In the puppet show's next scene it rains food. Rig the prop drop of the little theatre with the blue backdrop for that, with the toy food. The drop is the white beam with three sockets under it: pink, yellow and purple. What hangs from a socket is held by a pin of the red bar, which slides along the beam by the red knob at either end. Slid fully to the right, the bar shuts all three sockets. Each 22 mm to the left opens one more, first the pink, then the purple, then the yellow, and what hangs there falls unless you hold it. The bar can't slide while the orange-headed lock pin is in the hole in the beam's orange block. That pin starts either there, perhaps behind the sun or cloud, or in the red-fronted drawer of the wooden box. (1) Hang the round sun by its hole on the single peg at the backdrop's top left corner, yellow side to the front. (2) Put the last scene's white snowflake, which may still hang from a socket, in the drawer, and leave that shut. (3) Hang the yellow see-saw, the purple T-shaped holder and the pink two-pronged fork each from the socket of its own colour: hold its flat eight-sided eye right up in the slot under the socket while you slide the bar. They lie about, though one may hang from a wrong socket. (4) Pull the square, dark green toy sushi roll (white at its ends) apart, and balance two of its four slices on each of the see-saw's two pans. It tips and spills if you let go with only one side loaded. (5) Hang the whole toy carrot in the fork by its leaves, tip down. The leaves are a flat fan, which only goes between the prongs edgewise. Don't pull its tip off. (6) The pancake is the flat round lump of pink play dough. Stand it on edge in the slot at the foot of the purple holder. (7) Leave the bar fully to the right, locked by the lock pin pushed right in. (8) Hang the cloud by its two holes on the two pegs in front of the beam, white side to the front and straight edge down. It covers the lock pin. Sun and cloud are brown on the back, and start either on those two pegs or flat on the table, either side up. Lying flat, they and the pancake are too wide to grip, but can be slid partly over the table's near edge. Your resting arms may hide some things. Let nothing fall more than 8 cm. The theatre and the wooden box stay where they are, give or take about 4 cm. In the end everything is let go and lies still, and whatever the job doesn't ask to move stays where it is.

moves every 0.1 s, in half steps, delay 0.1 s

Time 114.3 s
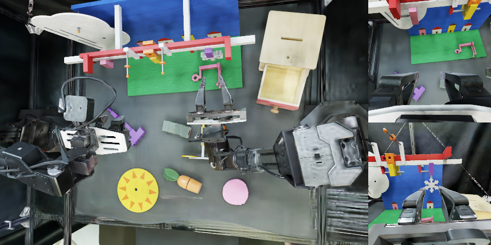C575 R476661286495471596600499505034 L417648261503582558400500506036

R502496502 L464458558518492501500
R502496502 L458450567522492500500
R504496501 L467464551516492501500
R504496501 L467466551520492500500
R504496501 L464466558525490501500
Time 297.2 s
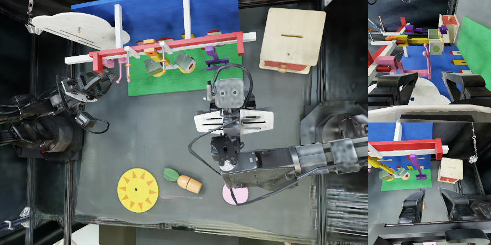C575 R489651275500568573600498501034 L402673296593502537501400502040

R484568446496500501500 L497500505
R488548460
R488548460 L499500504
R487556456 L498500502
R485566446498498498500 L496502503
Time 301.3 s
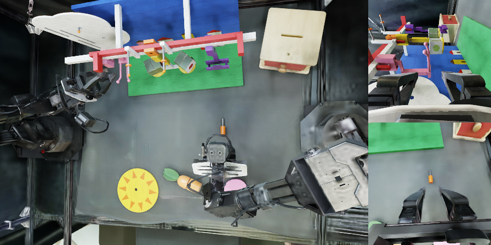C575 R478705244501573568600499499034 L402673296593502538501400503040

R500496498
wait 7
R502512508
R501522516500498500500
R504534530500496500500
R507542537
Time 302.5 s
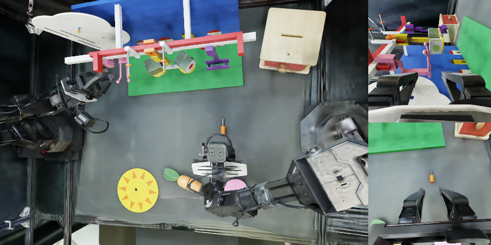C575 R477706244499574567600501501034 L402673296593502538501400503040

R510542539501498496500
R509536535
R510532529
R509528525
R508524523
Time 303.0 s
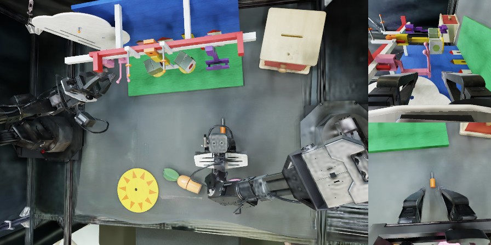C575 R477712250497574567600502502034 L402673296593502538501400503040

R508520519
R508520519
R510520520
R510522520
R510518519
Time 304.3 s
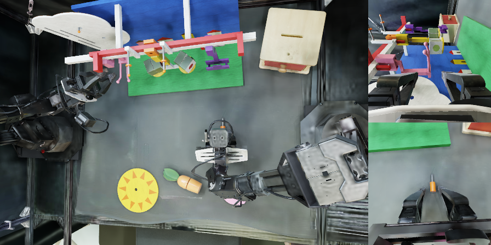C575 R477715253497574567600501502034 L402673296593502538501400503040

R505508507
R505506505
R505506505
R505506505
R505506505
R505506505
R505506505
R505504505
R503502504
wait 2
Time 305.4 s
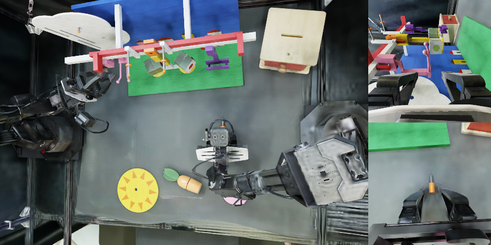C575 R478716254499574568600500502034 L402673296593502538501400503040

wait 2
R502500502500498500466
R502500500500498500466
R500500500500498500479
R500498498500500500487
R498498498500500500487
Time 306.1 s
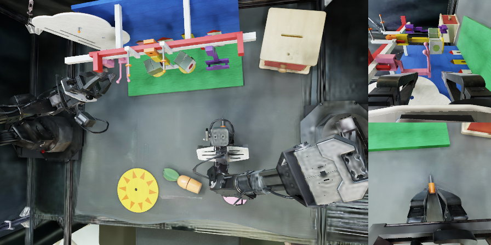C575 R478716254499573568600500502014 L402673296593502538501400503040

R500498498500500500487
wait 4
R495474497498500502490
R493450495
R485418499498500511490
R480400502499502516490
R465384511503502526490
R455378519504502532490
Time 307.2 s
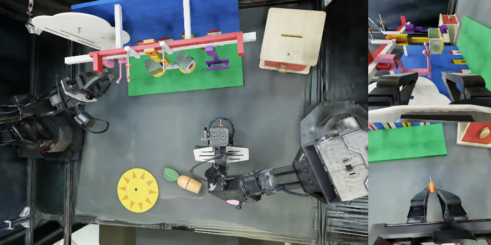C575 R476701255494573569600507501014 L402673296593502538501400503040

R443374531506502533490
R438372536507502535490
R437372541507502535490
R435370541507500537490
R435368543507500537490
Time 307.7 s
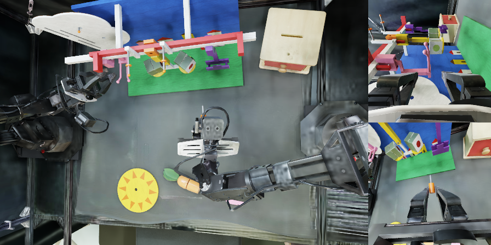C575 R466678261480567572596528500014 L402673296593502538501400503040

R437368543507502537490
R437368541507500537490
R437366541509500537490
R437368541509500537490
R439370540509500537490
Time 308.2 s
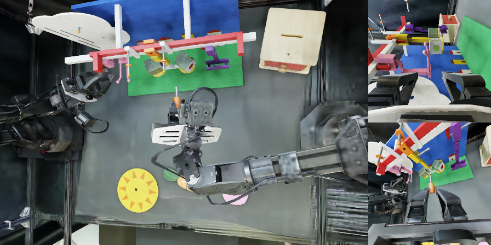C575 R454652270466556576586551500014 L402673296593502538501400503040

R447388541509500535490
R453406540508500533490
R468448535507500525490
R479478528505498515490
R486494523504498509490
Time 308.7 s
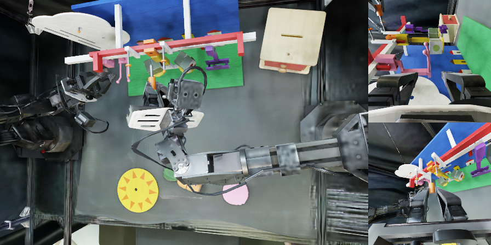C575 R446635279457544579573569502014 L402673296593502538501400503040

R491498516503498506490
R494500513
R494504511
R494504513
R495504515
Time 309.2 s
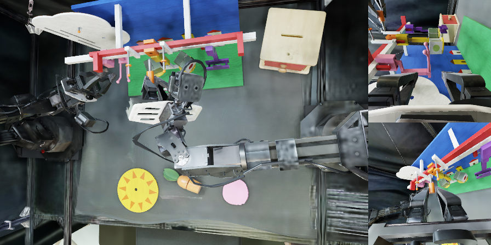C575 R445637282455542579571571502014 L402673296593502538501400503040

R496502511
R495500507
R494498501
R496496501
R496496501
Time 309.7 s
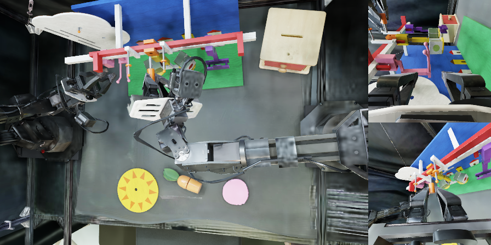C575 R445638283455542579570571502014 L402673296593502538501400503040

R494496501
R496496499
R496496501
R496494501
R496494501
R496494501
R496494501
R496494501
R496494501
R496494501
R496494501
R496496501
R496496501
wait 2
R497508505502500498490
R495516507504502497490
R497516507
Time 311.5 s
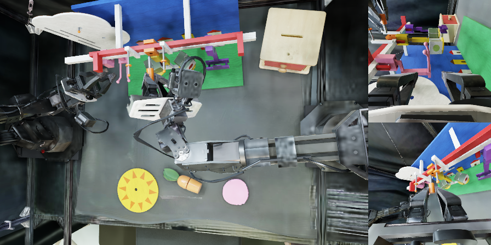C575 R444638284455541579571571503014 L402673296593502538501400503040

R497518507
R500516508502502500490
R500516508
R501506504
R502496502
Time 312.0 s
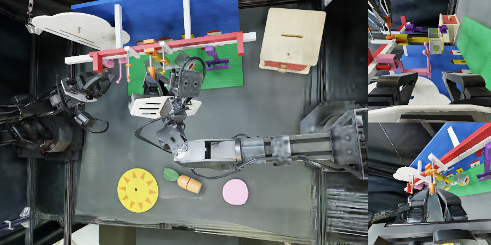C575 R444640285456540580571571503014 L402673296593502538501400503040

R504496501
R502496500
R502496502
R502496502
R502496500
R502496500
R502496500
hold
R502496500
R502496500
R502496500
R502496500
R502496500
R502496500
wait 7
R500500502
R499498506
R500500512498500500490
R501498514
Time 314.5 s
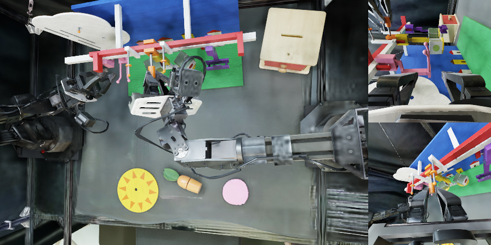C575 R444640286456541580571570503014 L402673296593502538501400503040

R501498514498498500490
R498500513
R500500512
R500502508
R501502504
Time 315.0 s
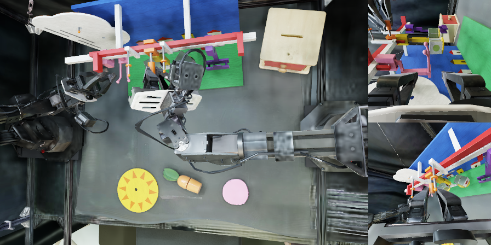C575 R444640288455541579571571503014 L402673296593502538501400503040

hold
hold
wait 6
R499500506
R496500513
R496500521
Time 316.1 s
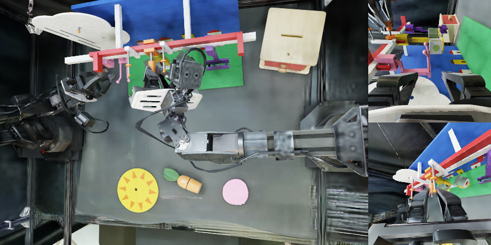C575 R444640289455541580571571503014 L402673296593502538501400503040

R497502525
R497502525
R497504525
R496504523
R496504523
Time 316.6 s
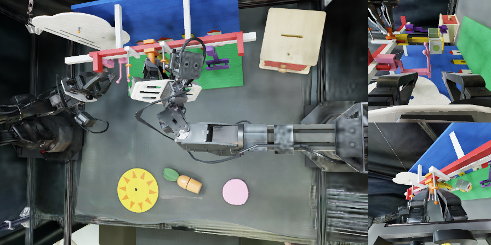C575 R444640293455541579570571503014 L402673296593502538501400503040

R496504523
R496502523
R498502523
R497504517
R498504513
R499504506
R498504500
R498504502
R498504502
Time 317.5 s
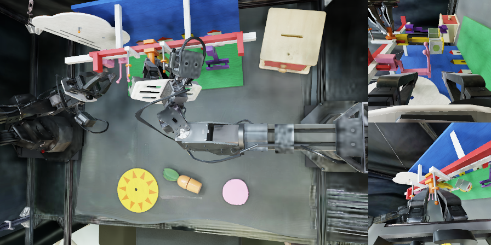C575 R444640293454541579570571503014 L402673296593502538501400503040

R498504502
R498504502
R498504502
R498504502
R498504502
hold
R498502502
R498504502
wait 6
R498500502498500500517
R498500502498500500517
R500500500498500500514
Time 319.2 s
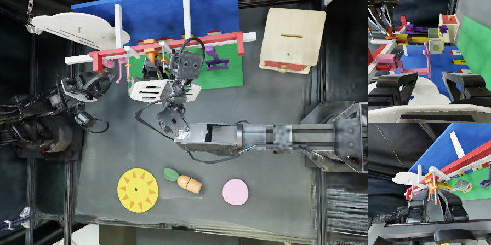C575 R444640293456541580571571503022 L402673296593502538501400503040

R499494494
R498492492
R498492490
R496492491
R499490482
R497490474
R498490466
R497490462
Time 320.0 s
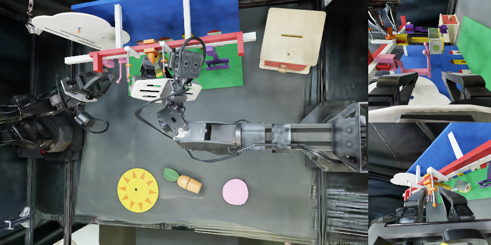C575 R444641293457542580571570502030 L402673296593502538501400503040

R498490466
R498490470
R499490472
R499490472
R497490474
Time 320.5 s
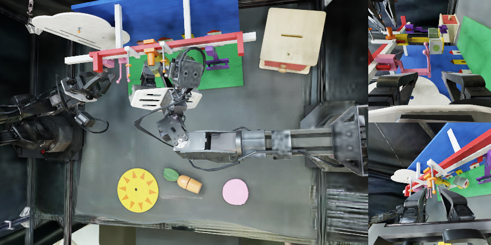C575 R444641288457542580572570502030 L402673296593502538501400503040

R498490480
R499492486
R500494488
R498492488
R498494488
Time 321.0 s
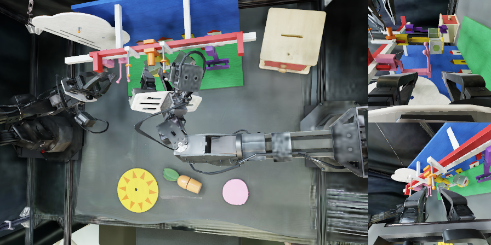C575 R444641287457542580571570502030 L402673296593502538501400503040

R500492488
R500492488
R498494488
R498492488
R498492488
R500492488
R500492488
R498494488
R498492488
R498492488
R500492488
R500492488
R498494490
R500494492
R501494494
R501494494
R501494494
R500494492
R501494494
R499498496
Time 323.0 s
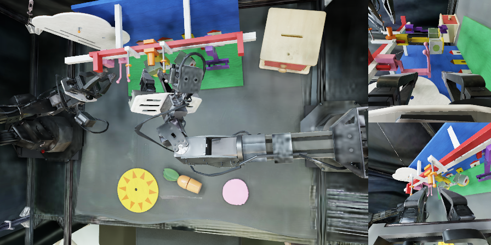C575 R444640286456542579571570503030 L402673296593502538501400503040

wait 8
R501498484501498496500
R502498467501494494500
R499502443501486484505
R498508427499480476505
R497516433499480474506
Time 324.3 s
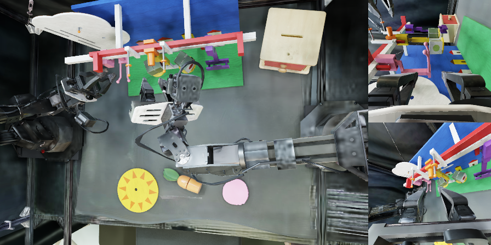C575 R444641280454544577575566507033 L402673296593502538501400503040

R498520445498484478500
R496522458498486480500
R496524460500488480500
R494536446499484474500
R495546434500480467500
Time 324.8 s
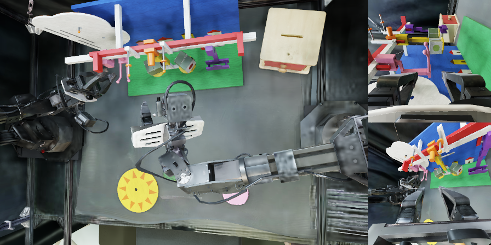C575 R444645268453552571584552518038 L402673296593502538501400503040

R496538446499484474500
R498540445499482474508
R497546442498480470508
R496540450499484476505
R498540445499482474500
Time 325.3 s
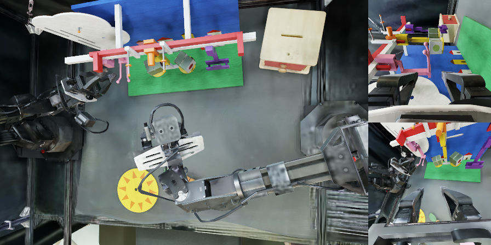C575 R444653256455561565589533531045 L402673296593502538501400503040

R500544439498480470500
R500538449499484476500
R500540445499482476507
R501546441499480472507
R499536451499484476500
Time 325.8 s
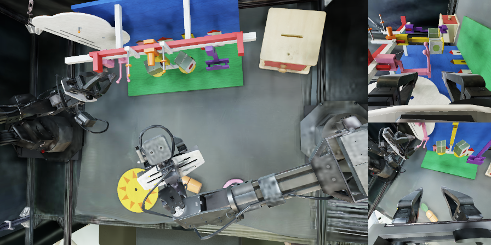C575 R444661244459569559589515544050 L402673296593502538501400503040

R502538445499484476500
R502542438499480472500
R500536449497484476500
R502536445497482476506
R501542441499480472506
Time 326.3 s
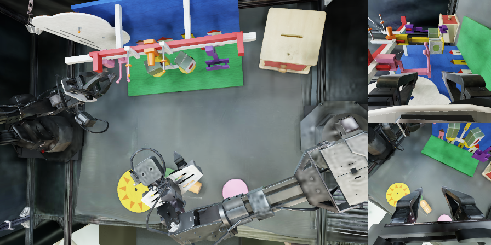C575 R445669232465577554582497557054 L402673296593502538501400503040

R502538447499484476500
R503538440497482476500
R504542438497480474500
R502536447498484478500
R504536444499482476500
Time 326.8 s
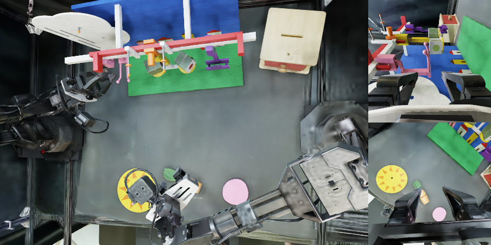C575 R445678220473583549570482569057 L402673296593502538501400503040

R504540438499480472500
R504536448497484476500
R504536448497482476500
R506538446497478472500
R504528458498484478500
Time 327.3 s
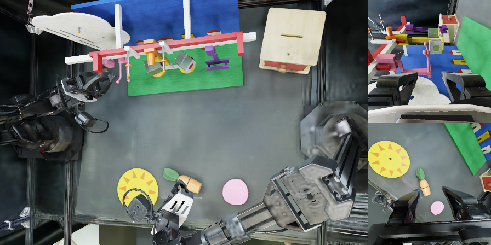C575 R446685210481587546555470578057 L402673296593502538501400503040

R505528464497484476500
R504528467497482474500
R502522477498486480500
R500524488497490486500
R497524496498492488500
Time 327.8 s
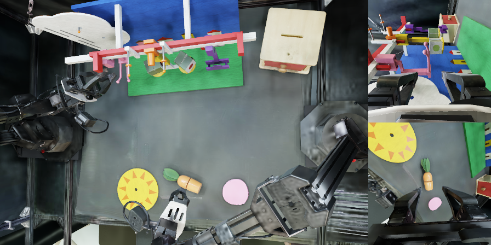C575 R447692203491589545537461584057 L402673296593502538501400503040

R496526501498494490500
R497522507497498493500
R498518509
R498514511
R501518514499502496500
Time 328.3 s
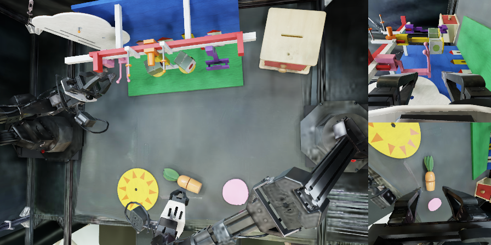C575 R447696203493589544532460586057 L402673296593502538501400503040

R503518514
R503520514
R502514512
R502510510
R500506508
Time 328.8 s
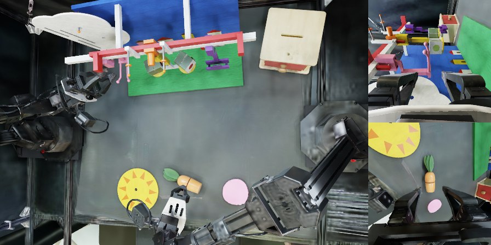C575 R447698204494589544531459586057 L402673296593502538501400503040

R501504506
R501504506
R501504504
R501504504
R501502504
R501502504
R499502504
R499502504
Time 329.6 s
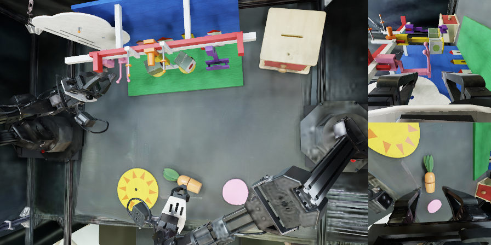C575 R447699205495590544532459586057 L402673296593502538501400503040

hold
hold
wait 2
R499514506
R498528513
R498542523
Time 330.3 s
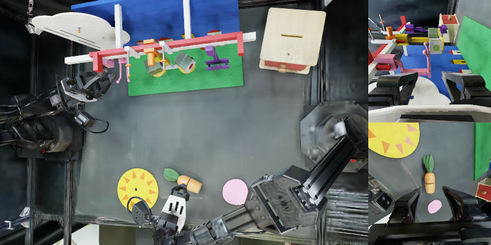C575 R447700205495590544532460586057 L402673296593502538501400503040

R497546525
R496542523
R498536519
R499530516
R500524512
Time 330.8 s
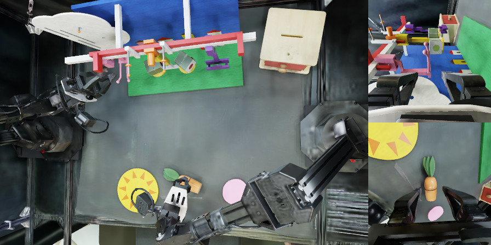C575 R446709209495590544531460586057 L402673296593502538501400503040

R500520512
R500514510
R500514510
R500514510
R500518510
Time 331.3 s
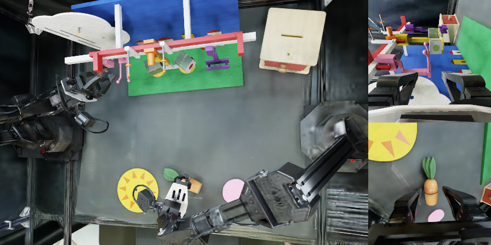C575 R446711211495590544531460586057 L402673296593502538501400503040

R502512508
R501506504
R501504504
R501504504
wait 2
R501502504
hold
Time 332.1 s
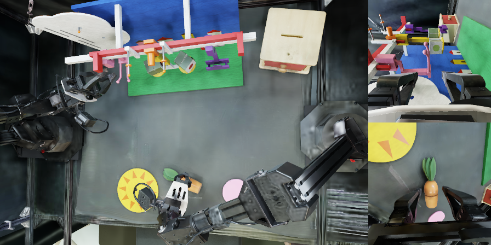C575 R446713211495590544532460586057 L402673296593502538501400503040

hold
hold
R502500500502500500460
R502500500502500500460
R500498498500500500460
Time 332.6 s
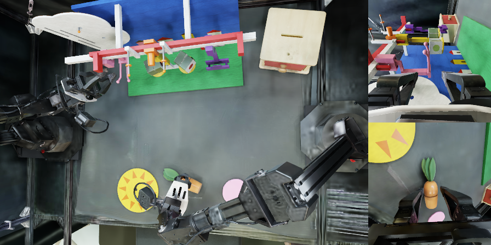C575 R446713212495589545532459585037 L402673296593502538501400503040

R502498500500500500464
R500498500500500500464
R502498498500498500464
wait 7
R497472494498500502490 L497488493503500495500
R493446495 L491480485505502493500
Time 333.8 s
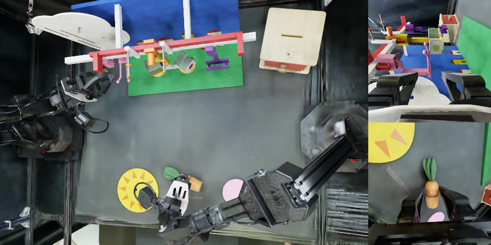C575 R446713212495589545532459585037 L401673296592501538500400503040

R489426494500502510490 L482454471511506486500
R485414497501504518490 L478434457517510481500
R482430503506504523490 L481426453516510479500
R481446510511504526490 L489428451516512477500
R486462511511502524490 L495440452513512481500
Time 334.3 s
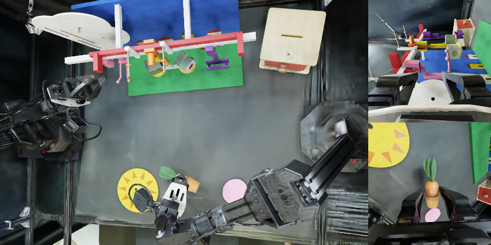C575 R445703214491587548536458583037 L398661290593486533488401492040

R481466520513502526490 L499440451513514481500
R474462525514504530490 L501434453514514479500
R473462530514504530490 L504434456514512479500
R468460537514504532490 L504428456514512479500
R462456546515506536490 L505424454516514477500
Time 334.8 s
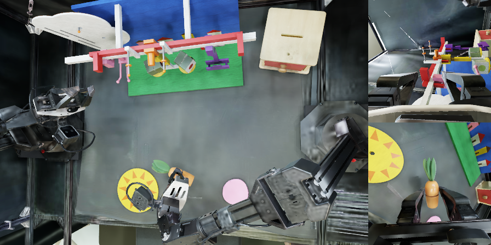C575 R441698220478579558547457577037 L398647279593469521472405484040

R465460541514506530490 L503436465513510481500
R463458552514506532490 L504444469511510484500
R457454563517508537490 L503446471511508486500
R466462547514504528490 L502460481508506488500
R467462549516504530490 L503470485506504491500
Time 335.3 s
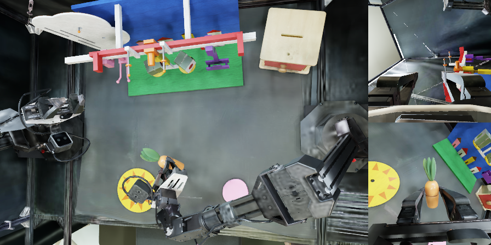C575 R434692231464564568560460569037 L398634271589456510459411478040

R462456556517506535490 L504474489505502493500
R456456566520508541490 L502482491
R455458574522508541490 L501494496
R455460574522508541490
R457466573524506540490
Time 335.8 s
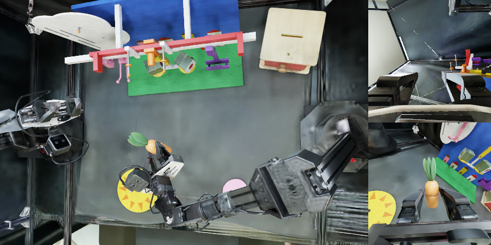C575 R427686242454545577572469562037 L398632269588453508456413477040

R457464571524506540490 L504502501
R459460571524506540490 L504502501
R473472548517504525490
R479476537514502520490
R479474530512502520490
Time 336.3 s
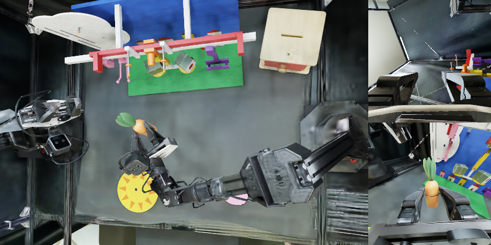C575 R420680256449522584582480554037 L398632269588453508456413476040

R478472533513504524490
R477468537511504526490
R471466550515506534490
R469462559520506539490
R474470564522506541490
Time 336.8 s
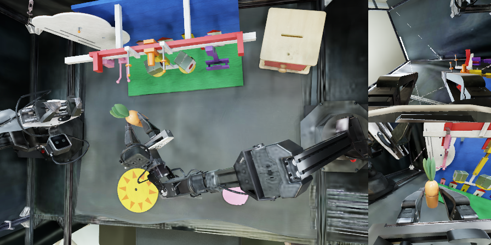C575 R415675264449503586586493551037 L398632269588453509456413477040

R479478561519504537490
R485482540513502526490
R490488531509502517490
R490492524507502513490
R491494526505502513490
